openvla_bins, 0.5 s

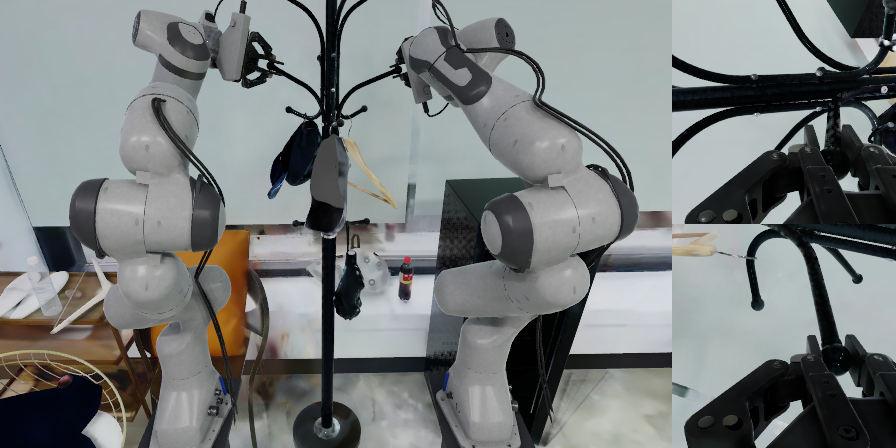R 159 -405 1135, -51 -10 86, -31 -90 -29, 23. L -150 -399 1101, 75 0 66, -24 93 26, 23. Camera 1703, -1 -88 -47

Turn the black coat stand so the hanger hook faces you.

114 131 123 123 130 132 0 114 120 144 129 146 136 0
